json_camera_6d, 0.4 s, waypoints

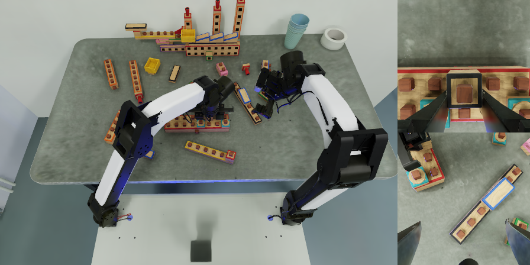R 211 -114 824, -38 15 91, 39 -87 31, 86. L 40 -60 906, 1 23 97, 100 -1 -1, 31. Camera 823, -1 -48 -88
{"right": {"position": [0.211, -0.114, 0.824], "rotation": [-0.840, -0.471, -0.271, 0.388, -0.869, 0.307], "gripper": 0.086}, "left": {"position": [0.040, -0.060, 0.906], "rotation": [-0.012, -0.972, 0.234, 1.000, -0.014, -0.009], "gripper": 0.031}}

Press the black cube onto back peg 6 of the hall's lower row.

{"right": {"position": [0.211, -0.114, 0.823], "rotation": [-0.840, -0.471, -0.270, 0.388, -0.868, 0.309], "gripper": 0.086}, "left": {"position": [0.038, -0.045, 0.917], "rotation": [0.003, -0.959, 0.284, 1.000, 0.004, 0.003], "gripper": 0.000}}
